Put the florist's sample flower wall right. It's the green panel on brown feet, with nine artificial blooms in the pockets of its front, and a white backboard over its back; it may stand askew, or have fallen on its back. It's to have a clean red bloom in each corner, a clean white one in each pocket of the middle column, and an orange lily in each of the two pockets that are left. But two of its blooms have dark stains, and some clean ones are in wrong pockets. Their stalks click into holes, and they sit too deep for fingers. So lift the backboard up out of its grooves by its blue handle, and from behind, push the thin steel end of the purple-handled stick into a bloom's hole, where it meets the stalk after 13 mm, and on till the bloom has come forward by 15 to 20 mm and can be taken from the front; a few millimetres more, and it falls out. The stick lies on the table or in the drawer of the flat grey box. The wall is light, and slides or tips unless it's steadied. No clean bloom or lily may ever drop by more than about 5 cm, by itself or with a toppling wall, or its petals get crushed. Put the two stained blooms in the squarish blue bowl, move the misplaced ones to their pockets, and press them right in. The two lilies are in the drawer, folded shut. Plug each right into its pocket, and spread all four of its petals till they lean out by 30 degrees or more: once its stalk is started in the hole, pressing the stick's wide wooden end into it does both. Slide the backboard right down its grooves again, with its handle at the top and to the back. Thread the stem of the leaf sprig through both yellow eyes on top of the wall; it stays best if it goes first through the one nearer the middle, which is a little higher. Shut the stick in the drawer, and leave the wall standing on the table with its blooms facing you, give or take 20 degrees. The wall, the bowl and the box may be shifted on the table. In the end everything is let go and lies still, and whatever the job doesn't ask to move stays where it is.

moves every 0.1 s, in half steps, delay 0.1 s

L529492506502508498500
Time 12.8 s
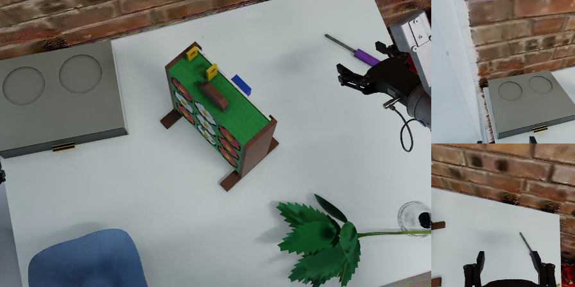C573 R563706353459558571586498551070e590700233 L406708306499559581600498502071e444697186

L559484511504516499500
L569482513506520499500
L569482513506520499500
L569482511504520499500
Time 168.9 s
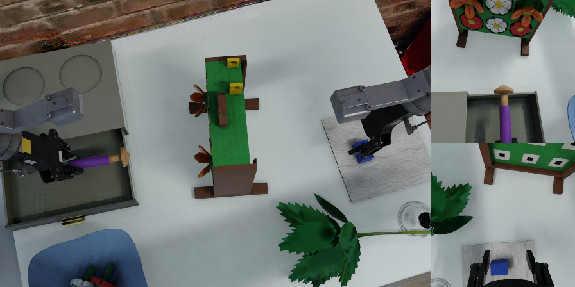C573 R562722324462592492480500598054e632642266 L442730311549587499520488403017e406631242

R520518493509494465500 L476562500
R512522492509494463500 L494564499
R506522489509494463500 L502540498498498500517
R508522487507494463500 L502516498500498500517
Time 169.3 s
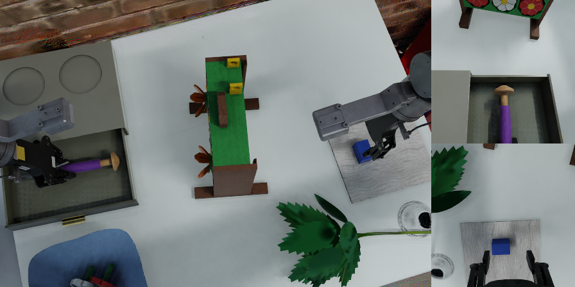C573 R568727324490599499476499597054e630643269 L437741312549587500521488403018e408637244

R508522487507494463500 L500502502500500500513
R506524489509494463500
R501514492504496480500 L502484500
L502470500
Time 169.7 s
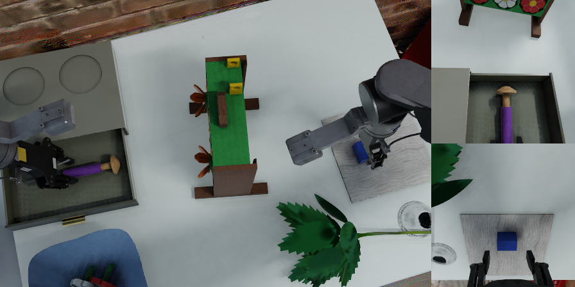C573 R569731321515599504472500596054e624646276 L437742312549587500522488403032e408638244

R505498505e499480508 L500464502
R506502501e499476508 L500478502
R511496508 L502484500
R509496506 L502484498
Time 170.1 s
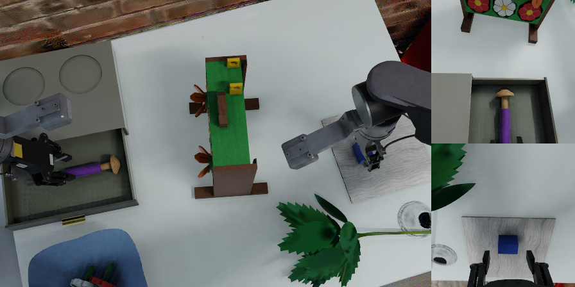C573 R568732321515599504471501596054e623643278 L437736312549587500522488403032e407634243

R510500502 L500482500
R510502500e499480504 L500484500
R508502501e499476506 L500486500
R511496508 L500488500
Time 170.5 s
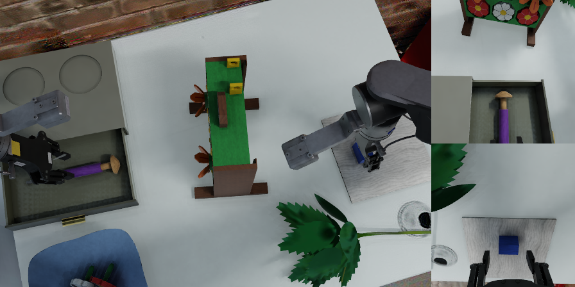C573 R568732320515599504471501596054e623642278 L437733312549587500522488403032e406633242

R507496505 L500488500
R506500501 L500490500
R506500501 L500494500
R506500501e499488504
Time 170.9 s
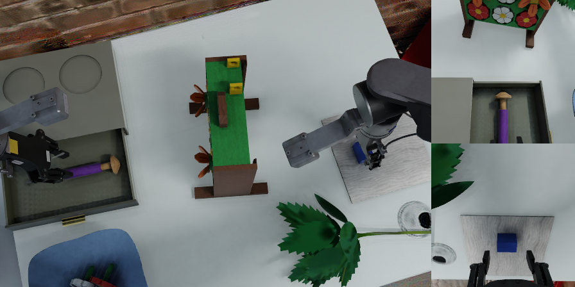C573 R569731321516599504471500596054e623640279 L437731312549587500522488403032e406632242

R506500501e499488504
R507498503
R506500503
R506502501
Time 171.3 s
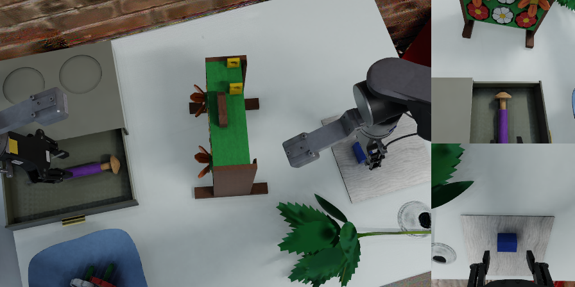C573 R569731321516599504471500596054e623638279 L437731312549587500521488403032e406631242

R506500501
R506500501
R506500501
R506502499
R506502499
R506502501
R506500501
R504500501
R504502501
R504502501
R504500501
R504500501
R504502501
R504502501
R504500501
R504500501
R504502501
R504502501
R504500501
R490490500499504508500 L523480506502500500492
R478480500497506518500 L544462514502500500492
R475476505498508522500 L557452521502502498495
R487486504497506514500 L538468515
R487484504497506514505 L543484520505504497494
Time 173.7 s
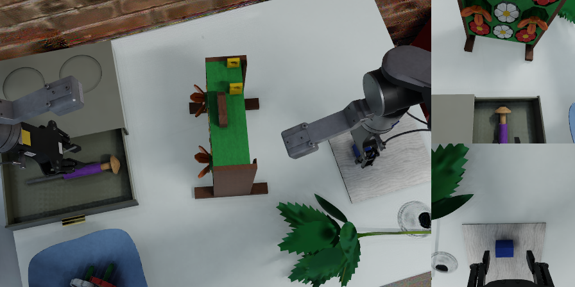C573 R564728321504600502474500597054e625638278 L445724314549587500522488403025e406628242

R479480502496506520505e510486490 L555492531505504495494
R478476508496508522500e512484488 L571492534505506495500
R492482509498506512500 L545496523
R490482508500506512500 L543496522503504496493
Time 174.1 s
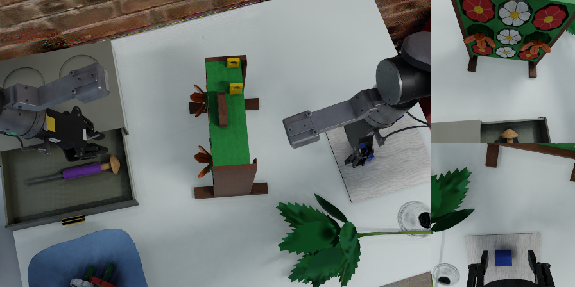C573 R559724321491600498477500597059e626636276 L454722319551586502519491402019e409628246

R479478504496508520500 L553496530505504495493
R477476506496508522500 L568494537507504493500
R489486506498506512500 L546498525505502495500
R485488505497506514505 L547498523505504497500
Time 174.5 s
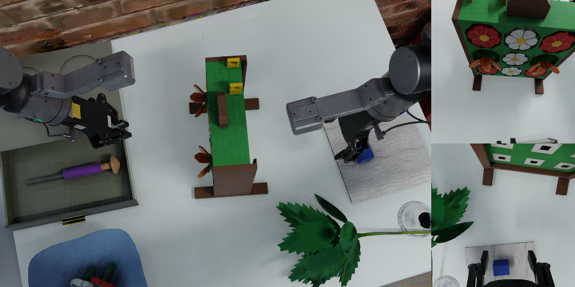C573 R553720321478597496481500598059e628636274 L466721325554584503516494401013e414630251

R471486505496506520505 L555496531505504495500
R470486509498506520500 L571494536505506493500
R482492507497504514500 L544498525
R479494506497504514500 L547498523505502497488
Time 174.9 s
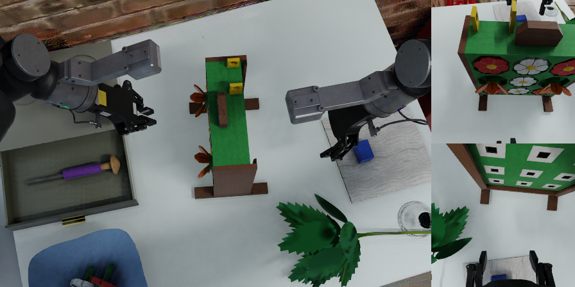C573 R547717322466594495484499599063e628636273 L475720330557582504513496401013e418631256

R462494509498506520500 L555496531505502495488
R454496508498506522500 L569494533505506495500
R471500505497502514500 L546498525505504497500
R462500507497502516500 L521500510
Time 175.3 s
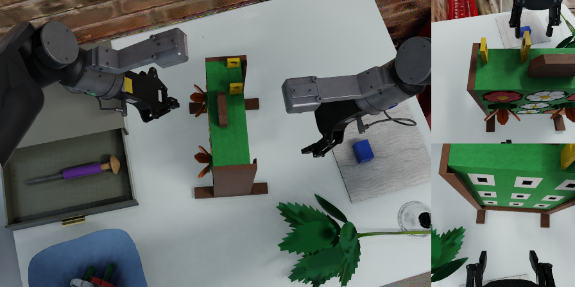C573 R539715323452588495487499599064e628638274 L487719336559581506510500400000e425633260

R447498510498504522500 L504502503
R450502509498504522500
R475504503498502512500
R481504505499502508500
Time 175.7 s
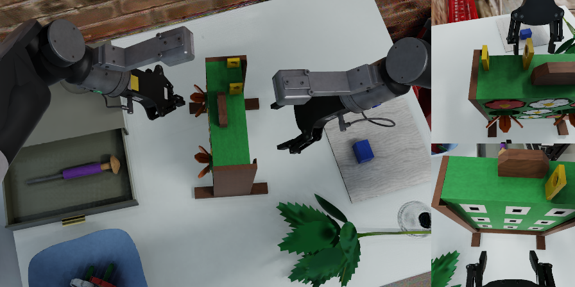C573 R529714325440580494489499599064e626640276 L488719337559580506510500400000e426634261

R474500507498502512500
R477502506498502510500
R483502505499502508500
R485500503499502506500
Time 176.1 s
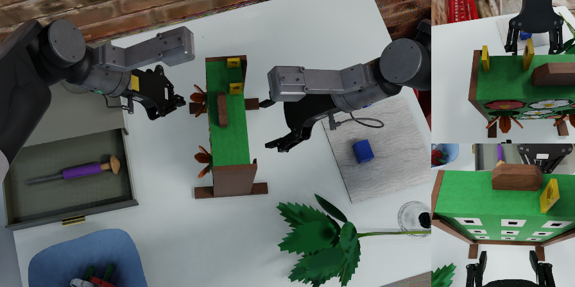C573 R524714325434575494490499599064e624642277 L488719337559580506510500400000e426634261

R489502504499502506500
R489502504
R491504504499502504500
R491500504501502506500
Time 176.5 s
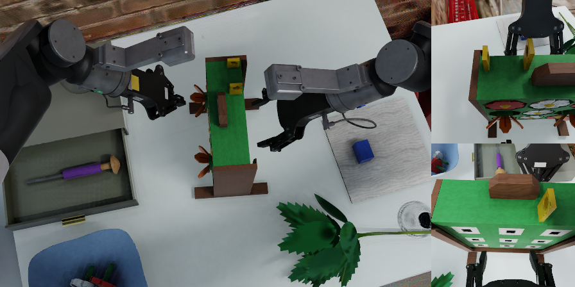C573 R521714326431572494490499600064e624643278 L488719337559580506510500400000e426634261

R493502503
R498502502
hold
R504502503
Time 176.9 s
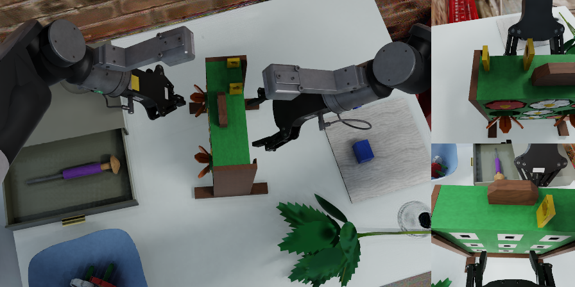C573 R519714326429570494491499600064e623643278 L488719337559580506510500400000e426634261

R504502503
R504502503
R502502502
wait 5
R496500499 L502496500
R488500498 L506492501
R480500496 L510488502
R479498494 L512486500
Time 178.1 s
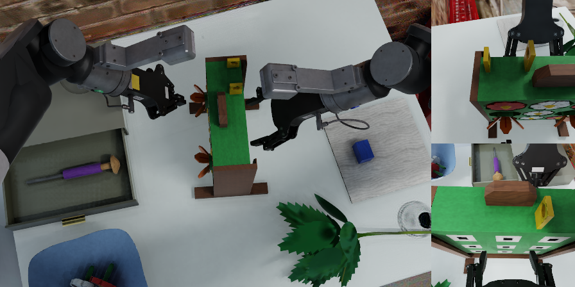C573 R518714326430571495492499600064e623643279 L489718337559580506510500401000e426634261

R487498495 L512486500
R494498497 L512488500
L514490501
L514490501
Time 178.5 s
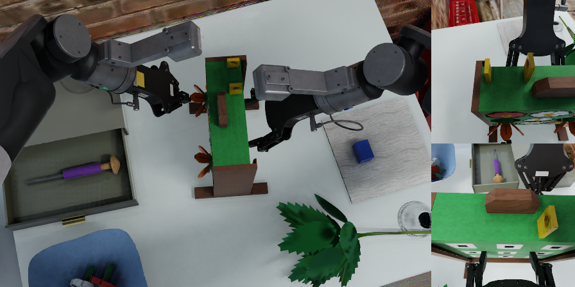C573 R516714326430571495491499600064e622644279 L491716338559580506510500401000e427633262

L514488501
L514488501
L508492500
L504496499
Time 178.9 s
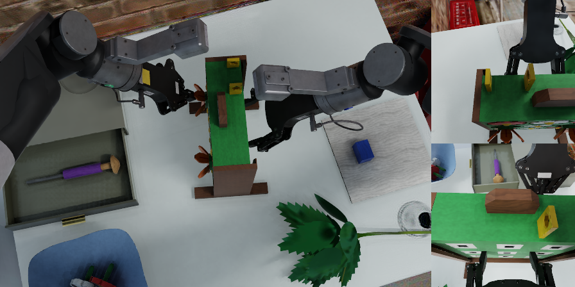C573 R516714326430571495491499600064e622644279 L493715338559580506510500401000e427632262

L484506497
L464516495
L460520472
L473516450
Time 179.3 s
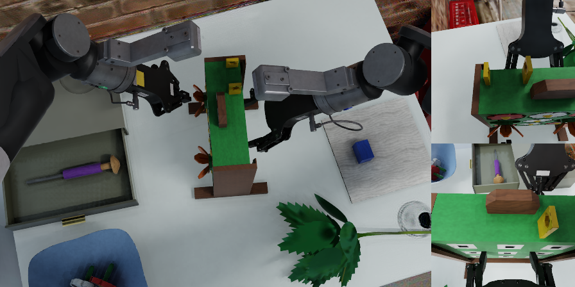C573 R516714326429571495491499600064e622644279 L490716337560580506510501400000e425632261

L492506431
L499500427
L503498431
L502498458e472502474
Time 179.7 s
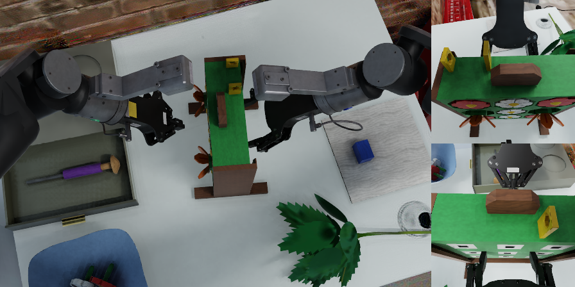C573 R516714326429571495491499600064e622644279 L488718324560580507510500401000e416630254

L502498468e478504478
L504498466
L503500464
L499500471
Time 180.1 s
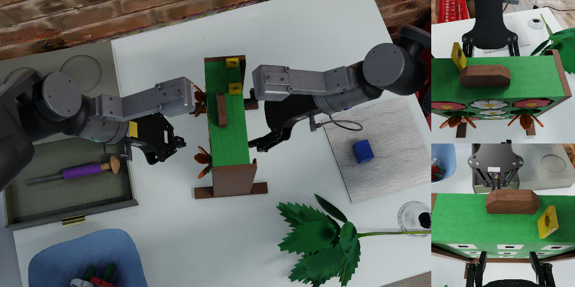C573 R516714326429571495491499600064e622644279 L489717317560580506510500400000e412630249

L498500477
L497500481
L499498486
L499500486
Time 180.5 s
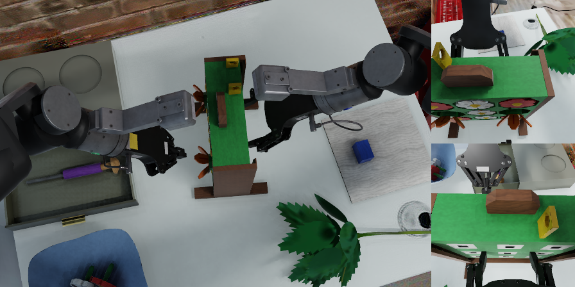C573 R516714326429571495491499600064e622644279 L489717313560580506510500400000e410629247

L499500486
L499500486
L498500489
L497500495
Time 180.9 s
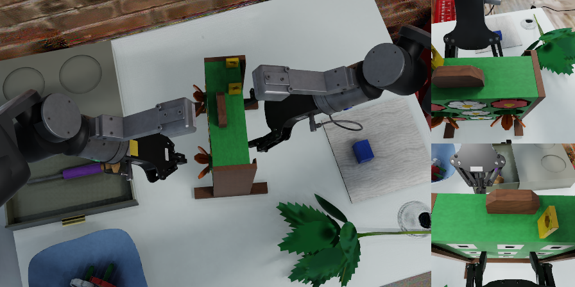C573 R516714326429571495491499600064e622644279 L490717311560580506510500400000e408629245

hold
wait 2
L504498499
L510498500
L516496499
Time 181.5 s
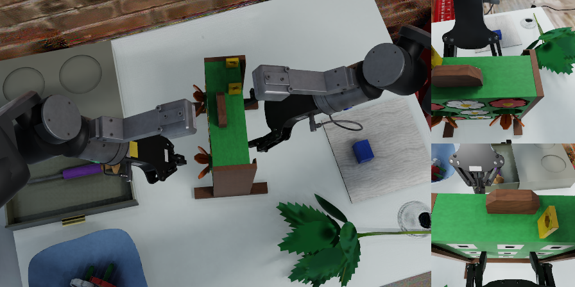C573 R516714326429571495491499600064e622644279 L490717310559580506510500401000e408629245

L520494500
L518492499
L516490501
L514490501
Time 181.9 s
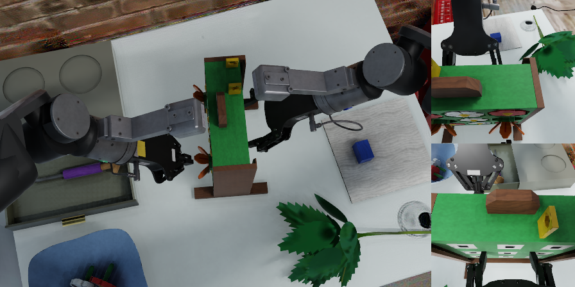C573 R516714326429571495491499600064e622644279 L492716310559580506510500401000e409629246

L514488501
L514488501
L516488501
L512494500
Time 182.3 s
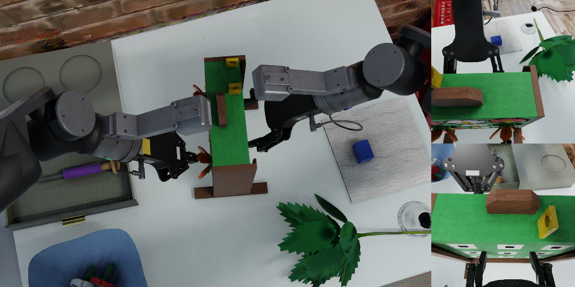C573 R516714326429571495491499600064e622644279 L494715311559580506510500401000e410628247

L506496499
L504498499
L504498499
hold
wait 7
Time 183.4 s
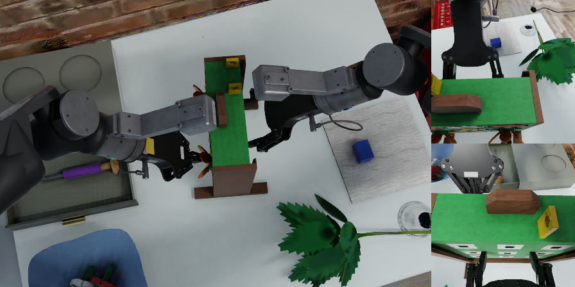C573 R516714326429571495491499600064e622644279 L496714311559580506510500400000e410628247

L478510498
L456520496
R524502502 L444540481493496507514
R546504503501500496500 L447550468486494510505
R556508506500504492500 L460544466486496510500
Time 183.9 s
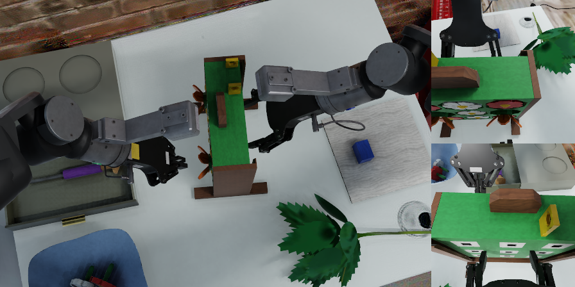C573 R516713325429570494490499599064e622644279 L490717309558581505510499401003e408628245

R560510503500500488500 L462544464486494510500
R573514503501498482500 L463546460486492510500
R579514505504498478500 L460552454484492511505
R554508504503498484500 L473536469489496506505
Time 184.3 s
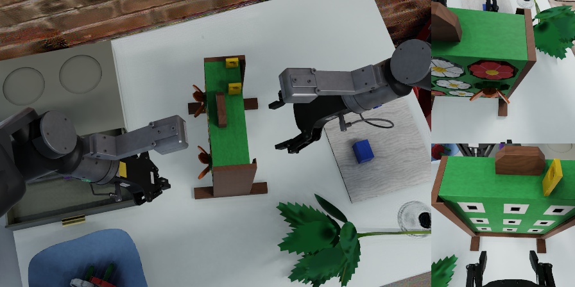C573 R530716325437577493488499599064e626641275 L481727301552586499515489402001e407630243

R554508504501498486495 L473532472489496506506
R569512503502498480495 L463536469486494508506
R580514505504498478500 L458542466486494508505e492520488
R554508504503498486500 L470532476491496506500e494518489
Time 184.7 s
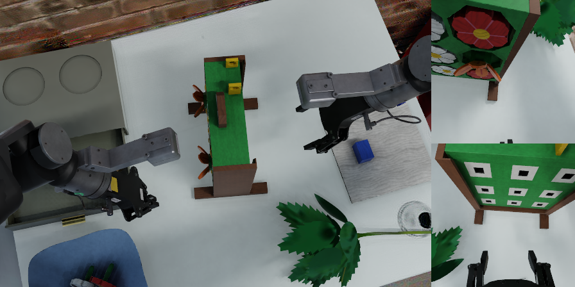C573 R543718325447585493485499599060e629638272 L475734295548588492519481404003e406631242

R555510502503500484500 L470522488491496502500
R571514501502498478500 L460516497490498498500
R577514500502496478500 L451520499492498500500
R569518501505496472495 L456514528503498505500
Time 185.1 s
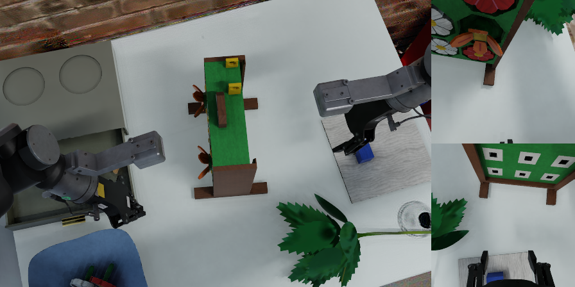C573 R555720325459591493481500598059e630637270 L469738292547587487520475405004e406633242

R565522498507496465495 L465506555515498505500
R533512496504498480500 L480502541512500502500
R513512496505498483500 L482500543511500504500
R517522495507496471500 L480500561519500506500
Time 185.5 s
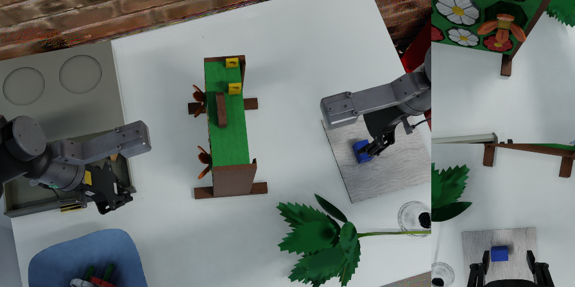C573 R565723324477597495479499598055e631636270 L464739300545589493521482404003e406634242

R506516491504494478500 L482500552515498505500
R505516493504496478500 L483498550516498503500
R513522494507496471500 L480498561520500504500
R504518491506496477500 L483498550515498505500
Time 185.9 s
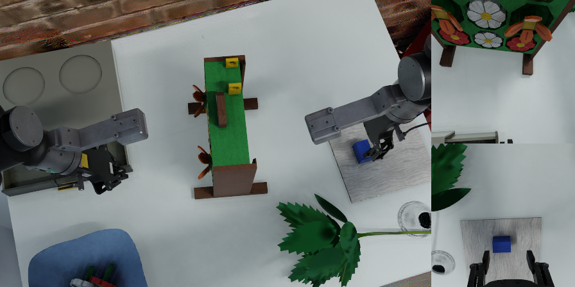C573 R568726324493600499476499597055e629636272 L461738309543590503521493403003e407634244

R504516491504496478500 L486500542513498505500e502514500
R509518494504496476500 L486500540513500505500e502514500
R505518493506496479500 L486500540512498502500
R503510496505498487500 L489500524508500501500
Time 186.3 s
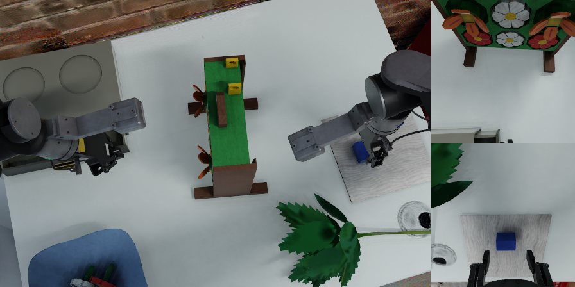C573 R569730322511599503473500596055e625638278 L459738319541590513521505402003e408636244

R500504498 L492500521508500501500
L492500521508498501500
R504502501e497484506 L490500521508498501500
R504502503e495480507 L491502517506500503500
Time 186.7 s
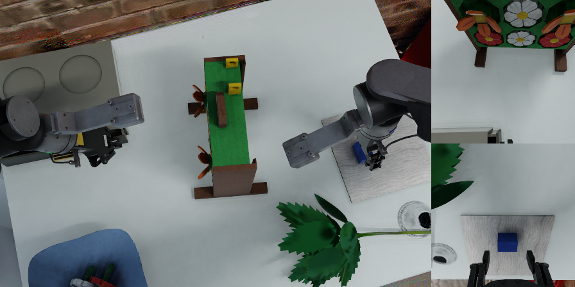C573 R569732321516599505472500596055e623638280 L458737324540590519522511403003e409636245

R503496507 L494502509
R503496505 L494502509504500501500
L493502513506500501500
L492502513506498501500
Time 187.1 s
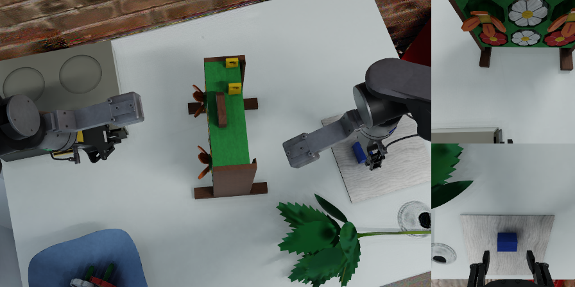C573 R569731321516599505472500596055e622636281 L457737326539589521521514403003e409637245

Re497486506 L492502513506498503500
Re497486506 L493502507
R501498506 L493502503
L493502503
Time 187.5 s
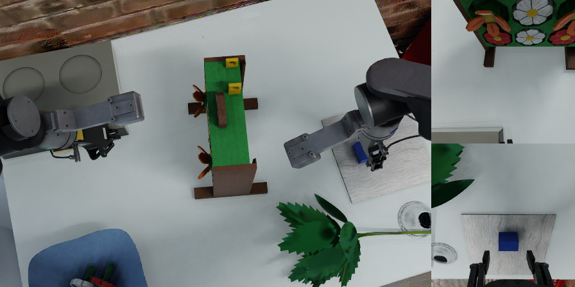C573 R570731321516599505472500596055e622634281 L457737328539589524521517404003e409637245

L493502503
L493502503
L493502503
L493502503
L493502503
L499486482492500499500
L503470462482500497500
L503434464482500497500
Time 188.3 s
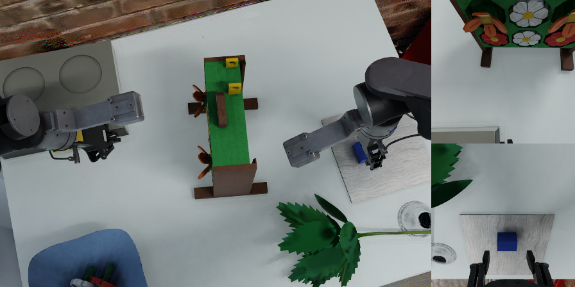C573 R569731321516599505472500596055e622634281 L457736325539590520521512403003e408635245

L501408474486500497500
L513396486493500495505
L526398491495502493505
L549410497498506491519
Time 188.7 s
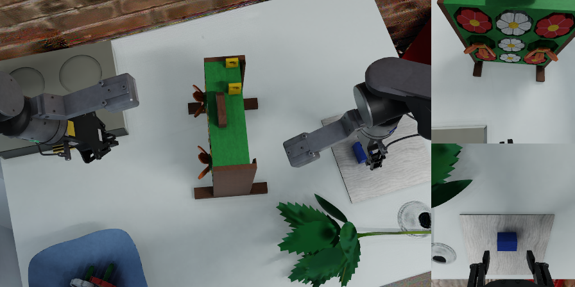C573 R569731321516599505472500596055e622634281 L460718319543590511521501402005e406627242

L566420508500506488517
L581428511503508484527e510500514
L585430512503508484518e511506516
L590434511503508482526
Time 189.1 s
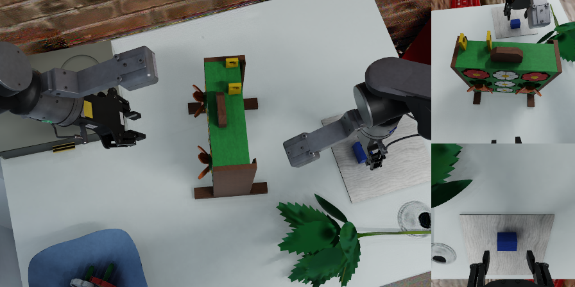C573 R569731321516599505472500596055e622634281 L474701321551585509517500401032e407623243

L592434511503510482518
L589436513503510484527
L587434516503508484518
L549460511502504490510
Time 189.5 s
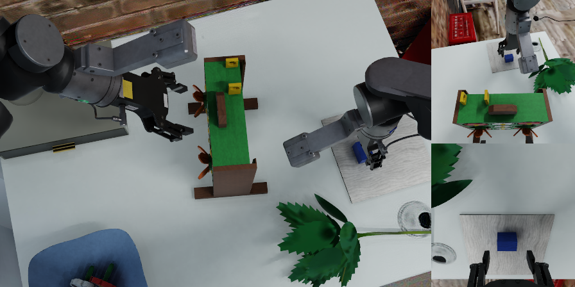C573 R569731321516599505472500596055e622634281 L494688323562578506510500401065e411623248

L511488504
L495502503
L496502501
L496502501
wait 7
R504520501 L514516501
R506538503 L524530502
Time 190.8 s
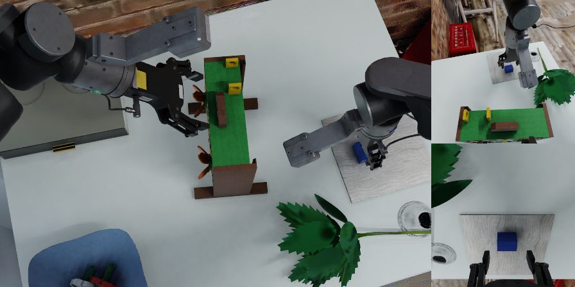C573 R569731321516599505472500596055e622634281 L498684324565576506509500400070e413623250

R506540499 L529532499
R504528499 L520522500
R504522499 L516518499
R504520499 L516516501
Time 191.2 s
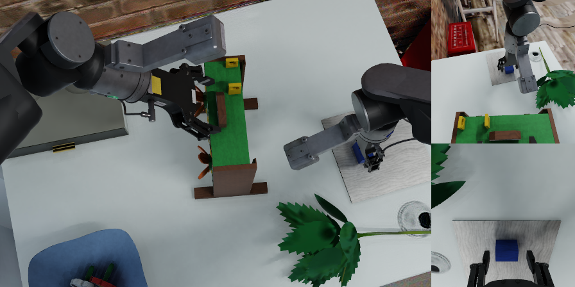C573 R570738322516599505472499596055e621636282 L502689324565576506510500400070e415625252

R502520498 L514516501
R502516498 L512512500
R502514498 L510510500
R502512500 L510510500
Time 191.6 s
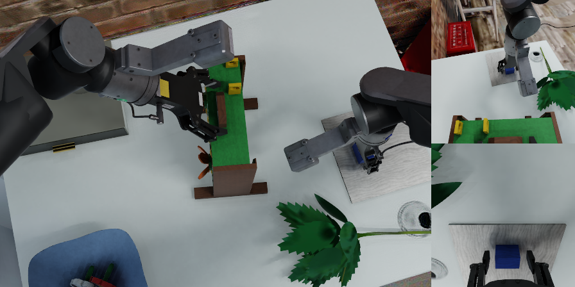C573 R571742322516598505472499596055e620638283 L504692324565576506510500400070e416627254

R500510500 L508510501
R500504500498498500480 L506506501500500502483
R498500498498498500480 L504502501500500502483
R498496500500500500468 L502500500500500500472
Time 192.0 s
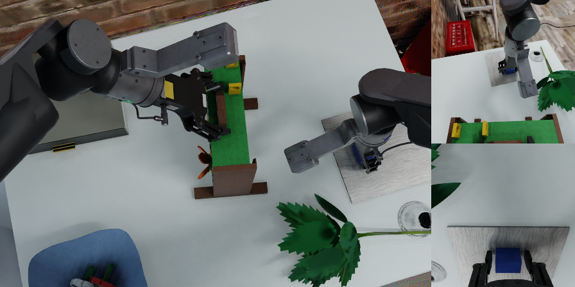C573 R571744322517599504472500596042e620638283 L505694324564576506510500400060e417627254

R500494502502500500477 L500498502502500500480
R498496502500500500480 L502498498500502500485
R500496502500500500480 L502498498500502500484
R500498502500500500480 L502498500500500500484
